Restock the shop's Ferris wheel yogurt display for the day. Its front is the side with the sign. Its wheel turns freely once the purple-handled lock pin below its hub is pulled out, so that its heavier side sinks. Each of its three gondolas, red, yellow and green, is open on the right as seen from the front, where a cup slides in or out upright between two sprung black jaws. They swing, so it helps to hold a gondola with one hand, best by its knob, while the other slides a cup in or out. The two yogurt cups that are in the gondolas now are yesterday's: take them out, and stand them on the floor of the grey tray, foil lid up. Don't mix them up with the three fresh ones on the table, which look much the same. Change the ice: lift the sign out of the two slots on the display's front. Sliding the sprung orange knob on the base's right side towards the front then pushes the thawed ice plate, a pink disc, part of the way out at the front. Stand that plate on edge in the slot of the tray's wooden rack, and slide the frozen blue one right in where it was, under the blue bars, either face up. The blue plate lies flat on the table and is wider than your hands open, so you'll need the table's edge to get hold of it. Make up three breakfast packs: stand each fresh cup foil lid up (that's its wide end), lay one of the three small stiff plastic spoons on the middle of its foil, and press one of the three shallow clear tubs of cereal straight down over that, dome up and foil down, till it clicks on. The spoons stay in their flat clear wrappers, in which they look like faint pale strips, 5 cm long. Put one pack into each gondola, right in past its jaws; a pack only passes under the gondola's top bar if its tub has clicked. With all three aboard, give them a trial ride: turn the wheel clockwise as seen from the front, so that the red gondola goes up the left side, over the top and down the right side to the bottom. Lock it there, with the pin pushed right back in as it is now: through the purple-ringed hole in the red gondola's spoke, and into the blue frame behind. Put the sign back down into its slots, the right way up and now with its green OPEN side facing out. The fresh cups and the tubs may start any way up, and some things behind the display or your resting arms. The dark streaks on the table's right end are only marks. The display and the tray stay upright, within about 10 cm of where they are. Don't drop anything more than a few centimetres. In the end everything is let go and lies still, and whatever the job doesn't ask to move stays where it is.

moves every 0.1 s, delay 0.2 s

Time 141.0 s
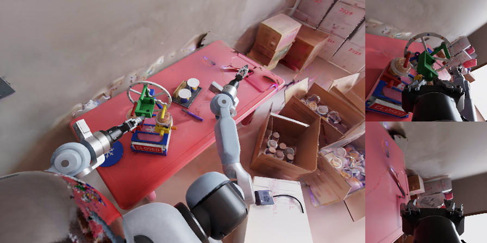C556 R578674445550511586528404496080e551694294 L459660358549541577570429493016e361653239

R500497500
R500497500
hold
hold
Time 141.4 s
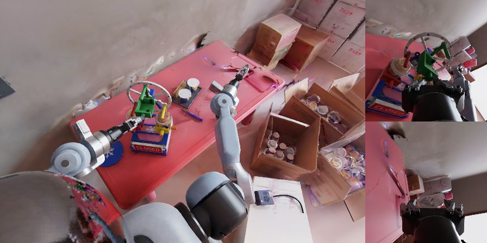C556 R578674445550511586528404495080e551694294 L459660358549541577570429493016e361653239

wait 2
R503499498501501498490e500501498
R512496494501502493490e501501494
R523495488502505486490e503502489
R532492482502507480490e505502484
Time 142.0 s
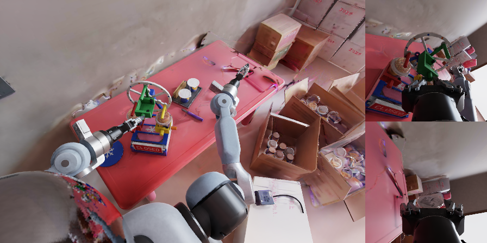C556 R579672444551508586525403494080e551694294 L459660358549541577570429493016e361653239

R532490477502507474490e506502479
R529485474502506468490e508502475
R519487472501505464490e509501472
R507489472500502460490e510500470
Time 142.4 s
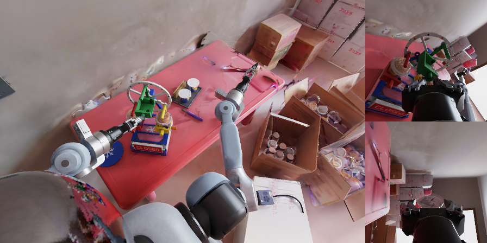C556 R591665437557485581491401488080e553694287 L459660358549541577570429493016e361653239

R492496475498499458490e511499468
R480508477496496458490e511497467
R468521479493492458490e511496467
R462537479491490459490e511494467
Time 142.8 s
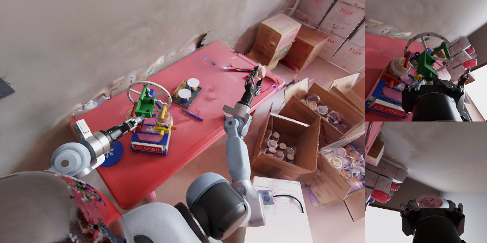C556 R590658426538453580437424486080e557694275 L459660358549541577570429493016e361653239

R461551478489488462490e510493469
R462562477487487466490e509492471
R469567474486487471490e508492473
R475566472486488476490e507492476
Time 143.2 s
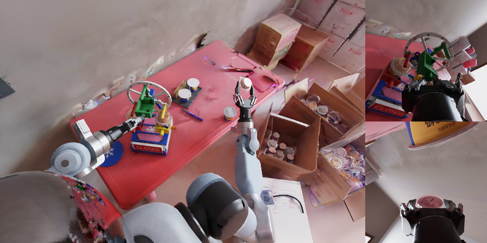C556 R572672418495452588407470478080e562692263 L459660358549541577570429493016e361653239

R483559473487490481490e506493480
R489547478490492486490e504494486
R496528486494495492490e502497493
R500513493497498498490e501499497
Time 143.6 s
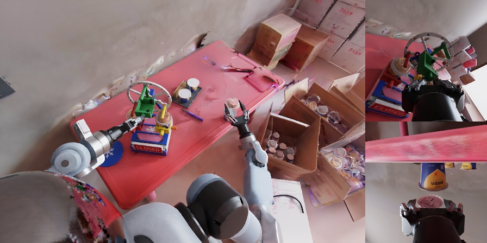C556 R561696407467475591406496465080e564689255 L459660358549541577570429493016e361653239

R501504497
R500503499
R500503499
R500503499
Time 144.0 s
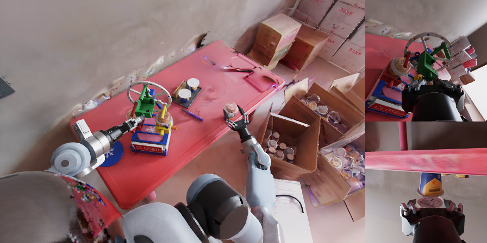C556 R561700405463480591407499462080e565688253 L459660358549541577570429493016e361653239

R500502499
R500502499
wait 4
R500504500
R500506500
R500505500
R499504500e491506503
R499504500e489507503
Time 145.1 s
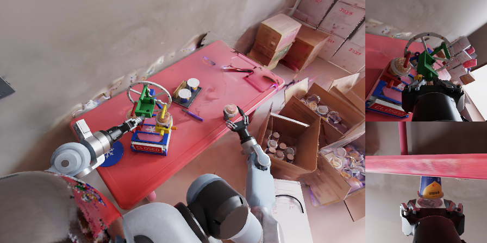C556 R561702405463480591408499462080e564689254 L459660358549541577570429493016e361653239

R501503501
R502503501
R501504501
R501505501
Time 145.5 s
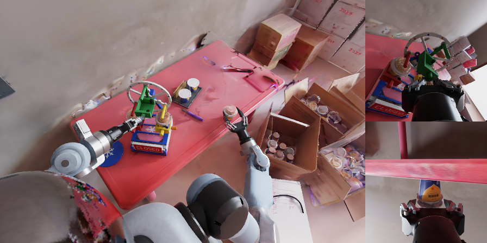C556 R561704404463480591408498462080e562690254 L459660358549541577570429493016e361653239

R500503501e492505503
R500504501e491506503
R501505500
R501507500
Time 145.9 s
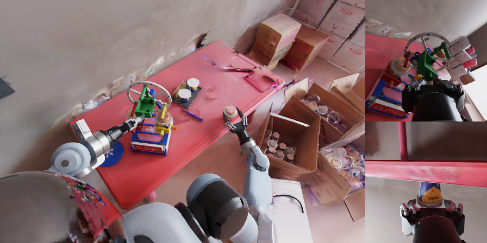C556 R561705405463480590408499462080e561691255 L459660358549541577570429493016e361653239

R501506500
R500505500
R500506500
R500508500e492505503
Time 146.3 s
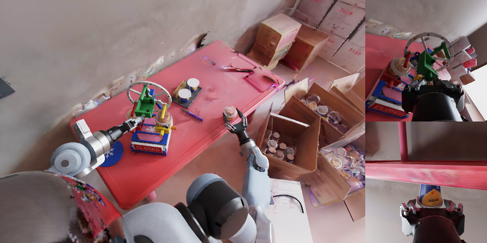C556 R561707405463479591408499462080e559692256 L459660358549541577570429493016e361653239

R500508500e492505503
R500508500
R500508500
R500508499
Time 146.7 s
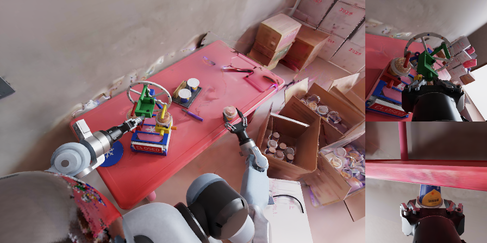C556 R561706405463478590408499462080e557693257 L459660358549541577570429493016e361653239

R500508499
R500508499
R500508499
R500508499
R500508499
R500510499
R500512499
R500514499
R500515499
R500514499
R500514499497500500490e495503501
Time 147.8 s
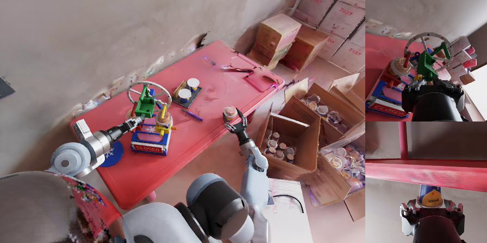C556 R561706405463477590408500462079e557694257 L459660358549541577570429493016e361653239

R500514499497500500490e495502501
R500514499497501500490
R500515499496500500490
R500515499496500500490
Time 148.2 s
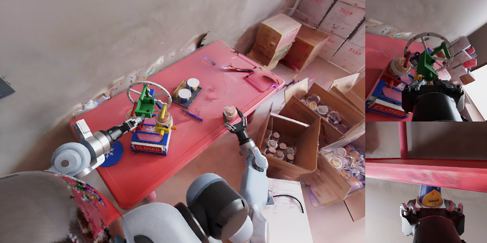C556 R561706405463476590408500462079e556694258 L459660358549541577570429493016e361653239

R500514498496500500490
R500514498497500500490
R500514498497500500490
R500508499496500500490
R500502500496500500490
R500502499497500499519
R500503499499500500519
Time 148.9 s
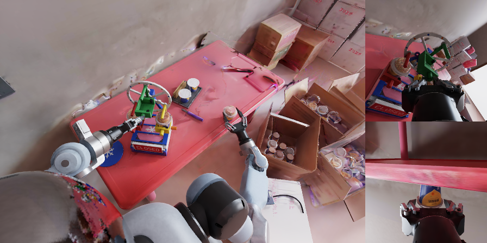C556 R561706405463478590408499462079e556694258 L459660358549541577570429493016e361653239

R500503500500500500517
R500500501500501500506
R502498495498500499500
R504496489496500498500
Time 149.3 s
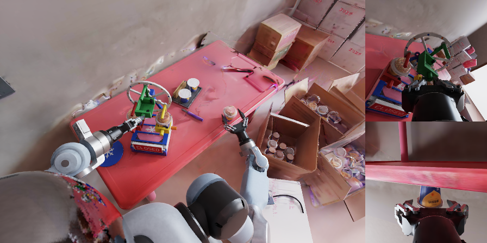C556 R561708405463480591407499462097e556694256 L459660358549541577570429493016e361653239

R507494487495500497500
R505493487496500497500
R505493488496500498500
R504496490497500498500
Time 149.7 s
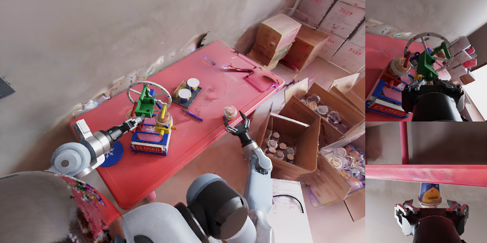C556 R563707401463486592408499462097e558692251 L459660358549541577570429493016e361653239

R504494491497500498500
R504495492497501498500e515486486
R504495492498501498500e517484486
R500497492497499498500
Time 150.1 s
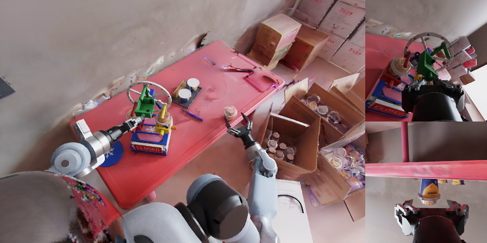C556 R565706397463492592407498462097e561689246 L459660358549541577570429493016e361653239

R501497493497499499500
R502495494
R503496495499500499500
R502497495498500499500e514486492
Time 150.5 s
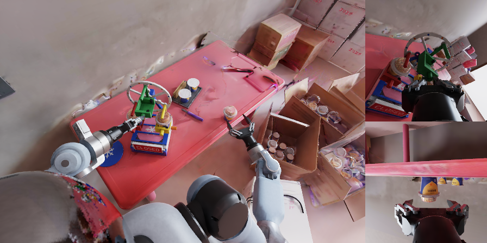C556 R566705394462496593407498462097e566684241 L459660358549541577570429493016e361653239

R502496495e517484492
R500497495498499498500
R500499496
R500497498
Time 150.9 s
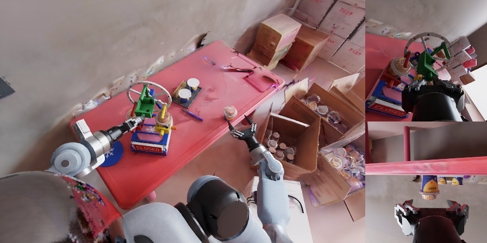C556 R567704391462499593407498462097e570680238 L459660358549541577570429493016e361653239

R501497500492500520479e507493499
R501497501483501541479e507494499
R497500500481499548484
R496499500482499548495
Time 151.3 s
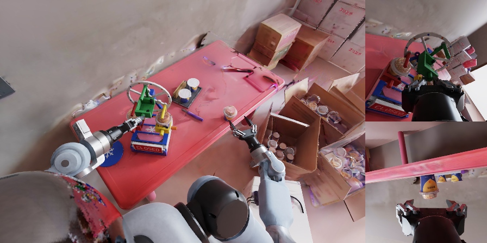C556 R568704391463500593410475464086e571678237 L459660358549541577570429493016e361653239

R500499500482500548500
R501499501482500548500e498502501
R501500501481500548500e502499501
R499502500480499547500
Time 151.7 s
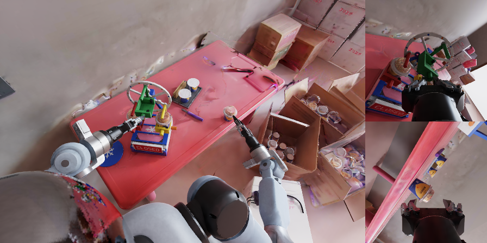C556 R567704391462499593453414480076e570679237 L459660358549541577570429493016e361653239

R499501500481500547500
R499498501482500548500e519483500
R498498501482499549500e535469502
R497504499478498551500e537466504
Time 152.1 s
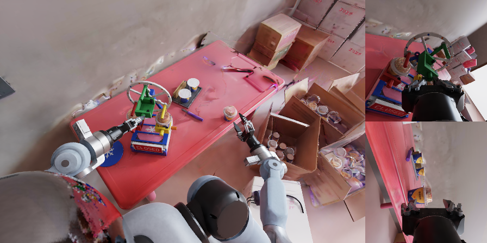C556 R567704391464499593522403507076e570679237 L459660358549541577570429493016e361653239

R497507498476498555500e530470504
R496505498476498559500e524476505
R495503498476498562500e517483504
R494502498475498564500e510490503
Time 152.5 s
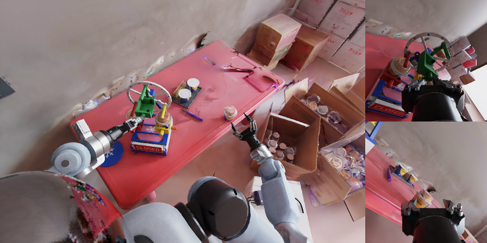C556 R568703391465499594573437527076e580670238 L459660358549541577570429493016e361653239

R493499500477499542500
R492494502479499518500
R492487504484498498500
R494488505486498493500
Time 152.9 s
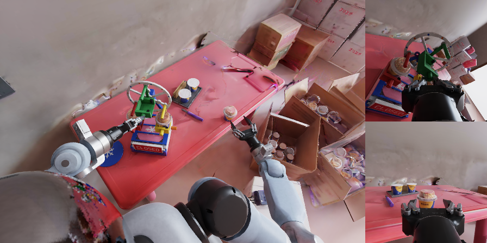C556 R568705391465507593594500535076e585663239 L459660358549541577570429493016e361653239

R494491503492498496500
R495493501
R498499500
hold
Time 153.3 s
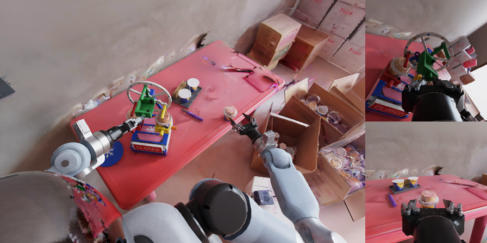C556 R566702392464524590593501536076e591654239 L459660358549541577570429493016e361653239

hold
R497501506
R495502511
R493504514
R494505514
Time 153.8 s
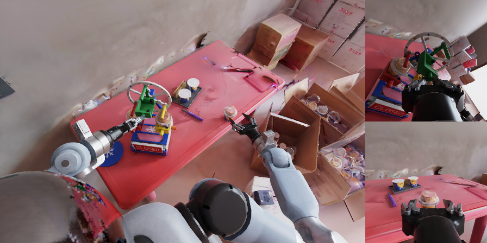C556 R565702394464524590593501536076e592654240 L459660358549541577570429493016e361653239

R494505513
R495504513
R495504514 L501500500
R494504514
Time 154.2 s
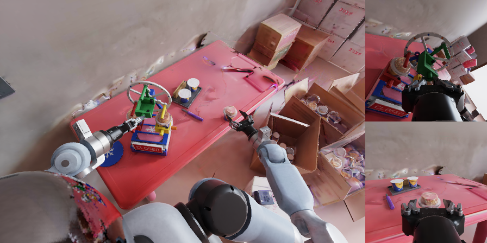C556 R563704399464524590593501537076e592657245 L459660358549541577570429493016e361653239

R496503508500500500460e497509506
R498502503500500500460e497506501
R500500500500500500460
R500500500500500500460
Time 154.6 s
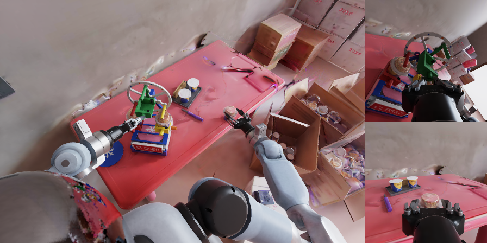C556 R561705403464524590593501537060e592659249 L460660358549541576570429493016e361653239

R500500500500500500460
R500500500500500500460
R500494500
R500488500
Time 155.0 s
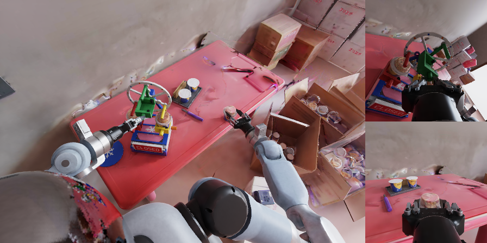C556 R561705403464524590593501536055e592659249 L460660358549541576570429493016e361653239

R500483501
R499483501
R499489501
R496492499
